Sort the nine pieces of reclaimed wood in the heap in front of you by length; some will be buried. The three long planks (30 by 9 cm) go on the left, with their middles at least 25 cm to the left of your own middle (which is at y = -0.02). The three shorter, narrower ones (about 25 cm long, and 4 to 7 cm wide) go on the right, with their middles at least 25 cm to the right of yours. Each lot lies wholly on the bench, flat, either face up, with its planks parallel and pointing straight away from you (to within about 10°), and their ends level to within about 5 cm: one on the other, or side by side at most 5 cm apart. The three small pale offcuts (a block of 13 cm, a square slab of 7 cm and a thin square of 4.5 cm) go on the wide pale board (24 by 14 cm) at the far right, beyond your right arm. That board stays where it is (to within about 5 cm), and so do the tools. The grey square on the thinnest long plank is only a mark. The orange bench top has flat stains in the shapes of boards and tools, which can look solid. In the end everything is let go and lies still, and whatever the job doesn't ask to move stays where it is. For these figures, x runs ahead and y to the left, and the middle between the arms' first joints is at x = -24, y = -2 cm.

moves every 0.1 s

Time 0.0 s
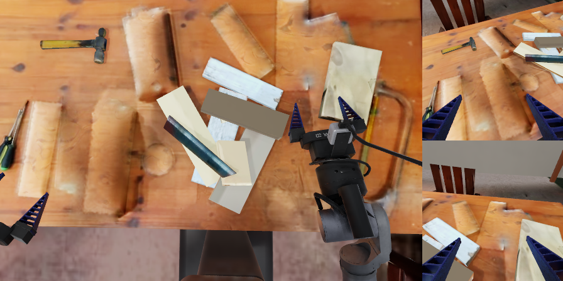C584 R556663289488527596599495513104e576655159 L395636240531558575592500462103e395594127

R498503502499499500500e500501503
R494513508496498500500e501503513
R488525516491495500500e502505526
R479535522487492499500e503506539
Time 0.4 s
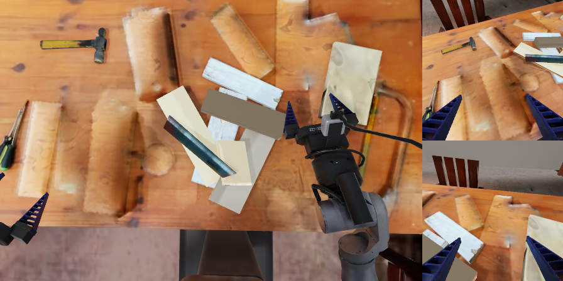C584 R552670293484535592598497519104e576656166 L395636240531558575592500462103e395594127

R473537526485489498500e503504549
R466538526483486498500e502501556
R463533525483484498500e500496561
R461526521482482497500e498490563
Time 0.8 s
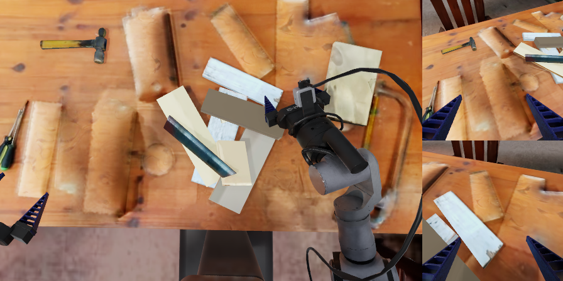C584 R538685302467557575592501539104e576656189 L395636240531558575592500462103e395594127

R462516516483481497500e496485563
R464505512484481497500e495480560
R468498507486481497500e493476555
R472491504489482497500e492475547
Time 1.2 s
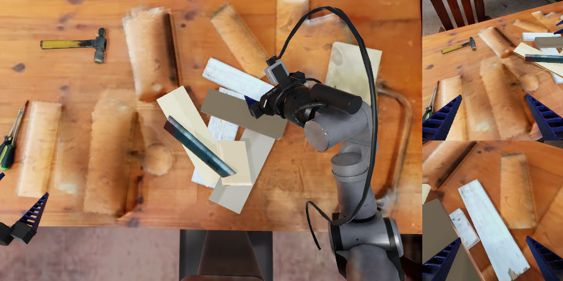C584 R523687305452572549578509562104e573648211 L395636240531558575592500462103e395594127

R478488501490486498500e493477538
R484488499493489499500e494481528
R492492500496493499500e497488516
R499498500498498499500e499495506
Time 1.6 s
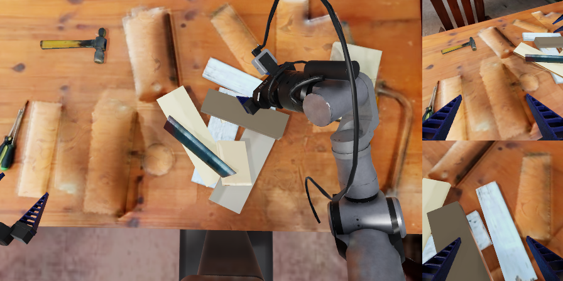C584 R517683305447577536569514571104e571642221 L395636240531558575592500462103e395594127

hold
hold
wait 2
R495501495499496498500e500496505
R483501484495486493500e497484517
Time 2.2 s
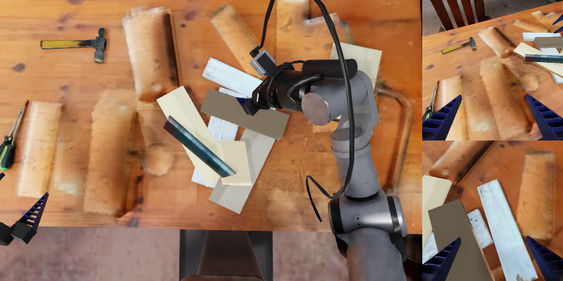C584 R515683303447579532566514574104e571639224 L395636240531558575592500462103e395594127

R476499472490475487500e493469531
R486496466488471482500e491458537
R504492469488474480500e491454534
R517489477489480481500e491458527
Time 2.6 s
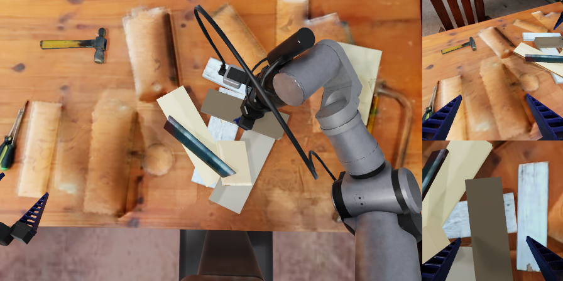C584 R512681289462593499538516591104e568625236 L395636240531558575592500462103e395594127

R517490488493488487500e493471517
R509495497498496495500e498487506
R503499500
hold
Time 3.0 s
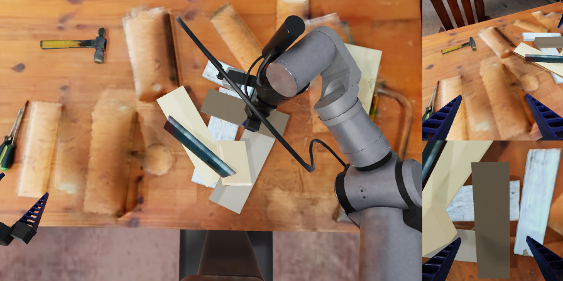C584 R515680287470595494533516593104e567619239 L395636240531558575592500462103e395594127

hold
hold
R498506499500500500490
R498512498500500500490
R497518496500500500494
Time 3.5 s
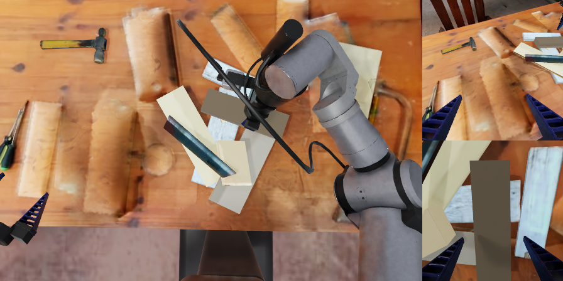C584 R515683287470595494533516593094e567620238 L395636240531558575592500462103e395594127

R496520496
R496518496e502501499
R497515497e502498500
R501513500
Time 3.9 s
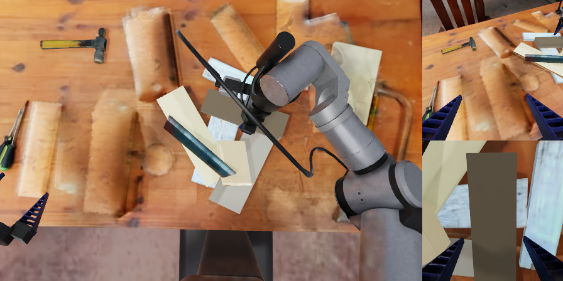C584 R514689286470595494533516593094e567622238 L395636240531558575592500462103e395594127

R499512499
R499511498
R499508498
R499504499500499500460
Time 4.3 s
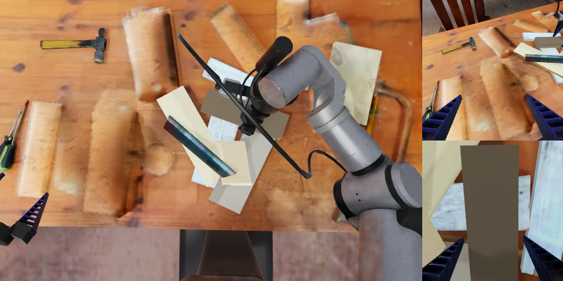C584 R514693285470595494533516593087e567623237 L395636240531558575592500462103e395594127

R499502499500499500460
R499501500500500500460
R499501500500500500460
R499501500500500500460
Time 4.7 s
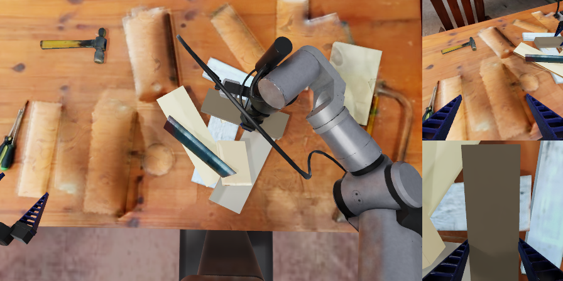C584 R514693285470595494533516593070e567623237 L395636240531558575592500462103e395594127

R499501500500500500460
R499496500
R499491500
R499480500
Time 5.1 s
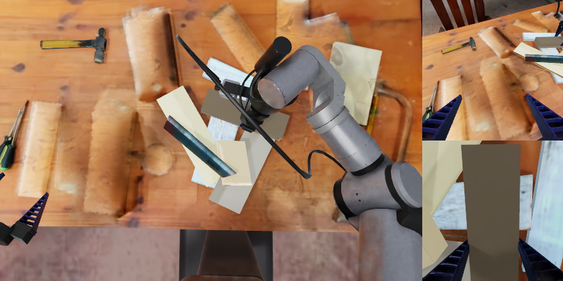C584 R514691285470595493533517593070e567622237 L395636240531558575592500462103e395594127

R499470502
R498467503e507479507
R498467503e507477508
R501481503
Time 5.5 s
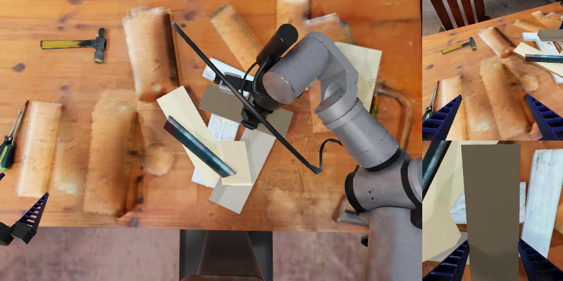C584 R513680285470595494533517593070e570616239 L395636240531558575592500462103e395594127

R500493501
hold
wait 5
R502500500500501500490e501500500
R507501501500504500490e506502498
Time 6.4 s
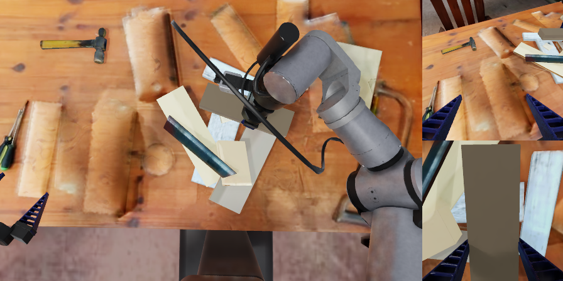C584 R514679285470595494534516593070e571616239 L395636240531558575592500462103e395594127

R515504500500509500490e513504494
R522507500500513499490e520506490
R529509498500515499490e525507487
R533509496501518499490e530507483
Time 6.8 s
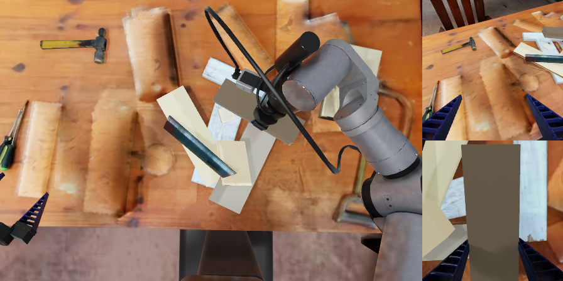C584 R524682285471596500552516584070e579618235 L395636240531558575592500462103e395594127

R539510493501521498490e535507478
R541510489501522497490e536506475
R543510485502523497490e537504471
R543508480502523497490e537501467
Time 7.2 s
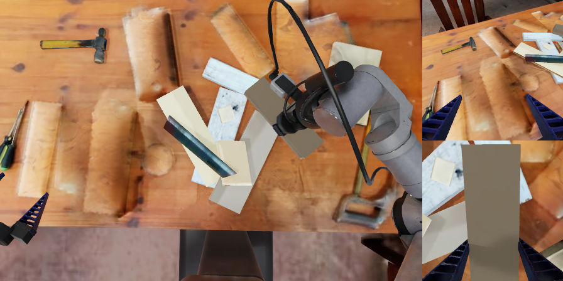C584 R542686280477597511578512561070e594619224 L395636240531558575592500462103e395594127

R543507475501523497490e536497466
R540505472502522497490e533493465
R537503469502521496490e531490464
R532502466501519496490e527487466
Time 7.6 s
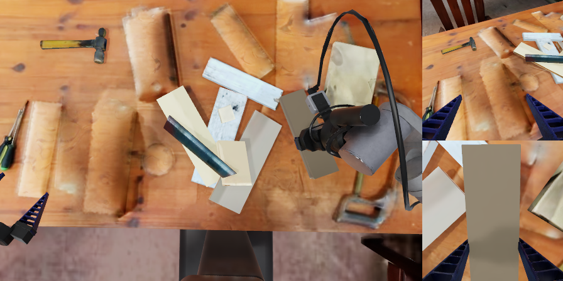C584 R559688268487597518594506532070e608616211 L395636240531558575592500462103e395594127

R527500465501517497490e523484468
R523499464501515497490e520482470
R518498465501513497490e516481473
R513498468500511498490e513482478
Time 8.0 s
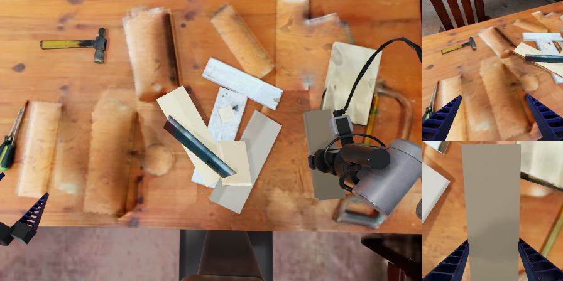C584 R568688254496598521599502510070e616609199 L395636240531558575592500462103e395594127

R509498471500509499490e510483482
R507498476500507499490e507486486
R504498482500505499490e504490491
R502498491e502494495
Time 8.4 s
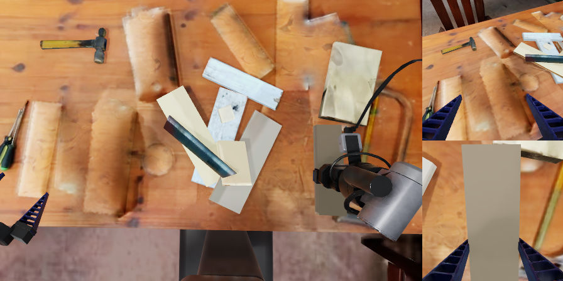C584 R571687245499598521600501500070e619604194 L395636240531558575592500462103e395594127

R500499497e501498499
hold
hold
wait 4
R500508501
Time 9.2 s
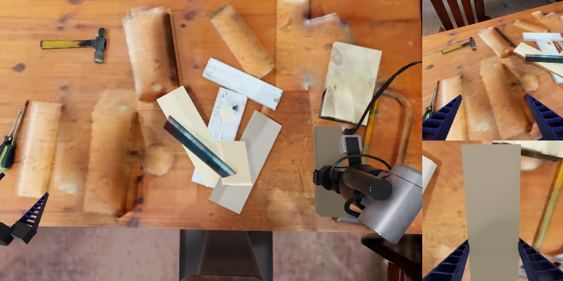C584 R571687245499598522600500500070e619604193 L395636240531558575592500462103e395594127

R500517501
R500525498
R500528498
R500523497
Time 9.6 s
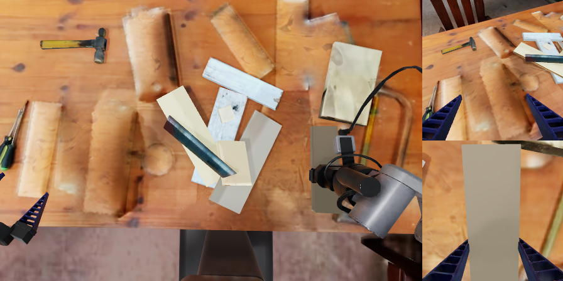C584 R571696245499598522600500500070e618609193 L395636240531558575592500462103e395594127

R499517497
R500511499
R500509499
R500505499499500499516
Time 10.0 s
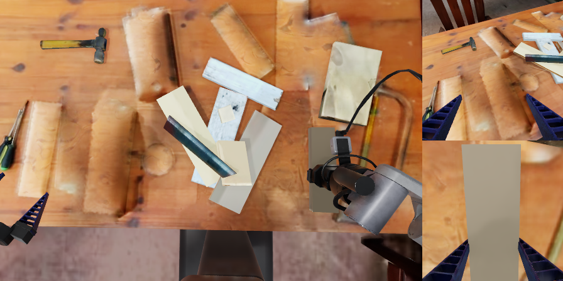C584 R571700245500598522600500500071e617612192 L395636240531558575592500462103e395594127

R499503499499500500516
R499501500500500500514
hold
hold
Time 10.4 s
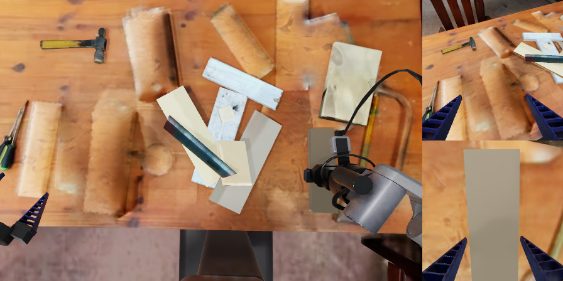C584 R571700245500598522600500500085e617612193 L395636240531558575592500462103e395594127

R500501498
R500501498
R499494498
R499487499
R500472502
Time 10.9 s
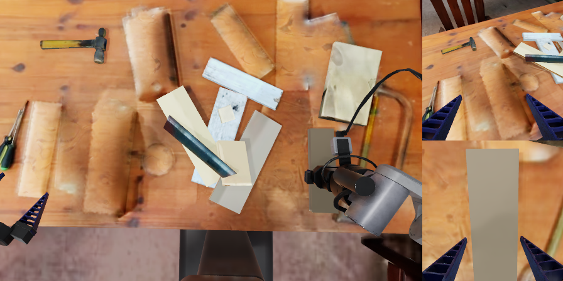C584 R571697244500598520600500500085e618610193 L395636240531558575592500462103e395594127

R501461502
R500456503
R500457503
R500457503
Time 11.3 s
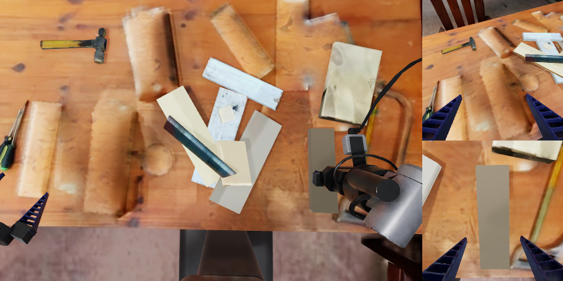C584 R571680244500598520600500500085e619598194 L395636240531558575592500462103e395594127

R500457503
R500457503501499500518
R501457503501500500518
R501474503501500499510
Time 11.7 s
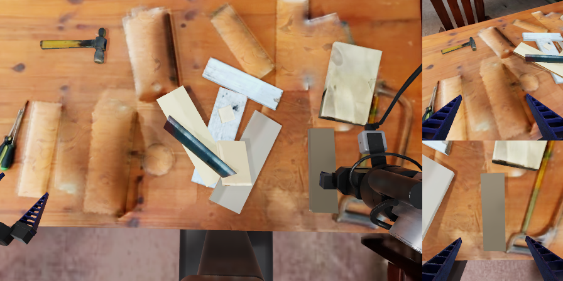C584 R571664245500598520600500500102e620588193 L395636240531558575592500462103e395594127

R500491503
hold
hold
hold
R499501502500499501500e500500499
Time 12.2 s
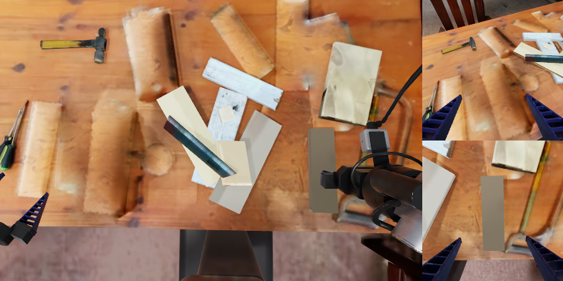C584 R571662245500598521600500500102e620587194 L395636240531558575592500462103e395594127

R498501508501498502500e500503502
R497502517501498504500e499509506
R494504526501497505500e498516511
R492505534502495506500e496520516
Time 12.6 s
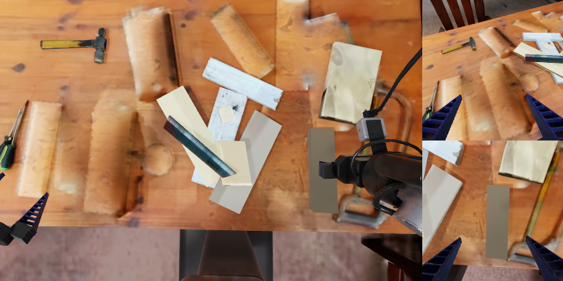C584 R568664253493597523600505506102e619592197 L395636240531558575592500462103e395594127

R490507539502493507500e494523519
R488509542502492507500e491526523
R485512545502491507500e487527527
R481515545502489507500e482526530
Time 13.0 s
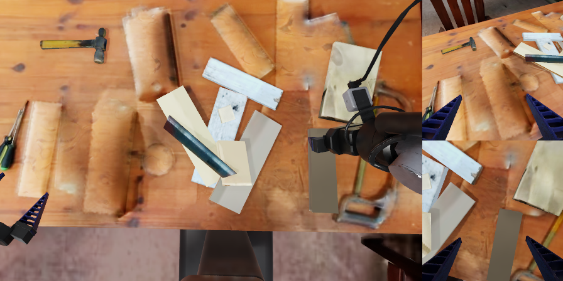C584 R563667267482596523597514518102e615601205 L395636240531558575592500462103e395594127

R478518545502487506500e478524534
R475521544501485504500e473521537
R472523541501483502500e468518539
R469523538501482500500e464515538
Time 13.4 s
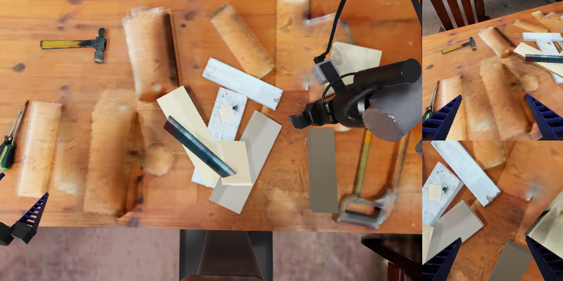C584 R550676287471594519588519544102e602610221 L395636240531558575592500462103e395594127

R468523534501482499500e460511536
R467522529501481497500e458507534
R469521525502480495500e457503531
R470518522502480494500e457499527
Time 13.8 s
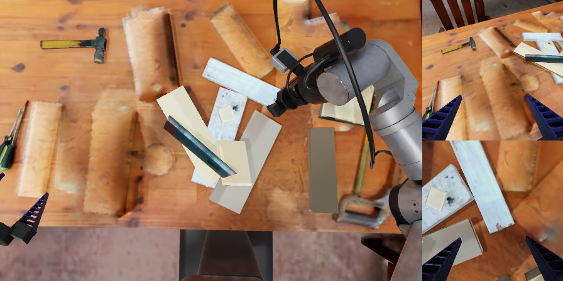C584 R536685298470595513572513569102e585613234 L395636240531558575592500462103e395594127

R475516519502482493500e458497523
R479512517502483493500e460495519
R483509514502484493500e464494515
R486506512502487493500e469494511
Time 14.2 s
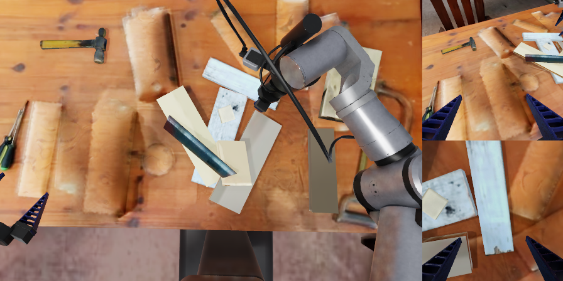C584 R527690303477597509553505585102e569612241 L395636240531558575592500462103e395594127

R490504509502489494500e475495508
R494502507502492496500e483496505
R498501505501496497500e490498502
R500501502e495499501
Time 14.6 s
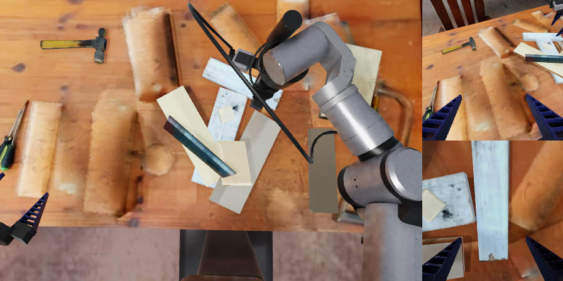C584 R524691306481598509544500590102e562610243 L395636240531558575592500462103e395594127

hold
hold
hold
hold
hold
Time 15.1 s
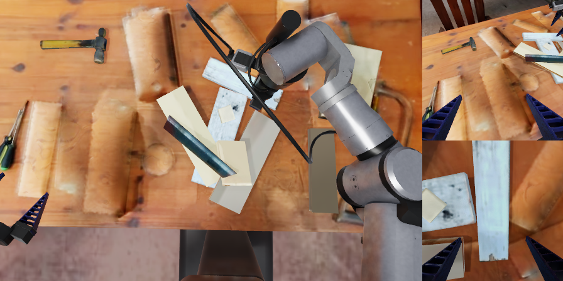C584 R524691306481598509544500590102e562610243 L395636240531558575592500462103e395594127

R501506501500500500484
R500512500500500500484
R499518498500500500490
R499522497
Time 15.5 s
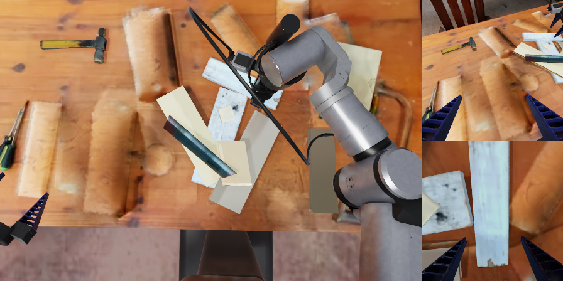C584 R525696306481598510545500590087e561612243 L395636240531558575592500462103e395594127

R500523497
R499522498
R500516499
R500510498
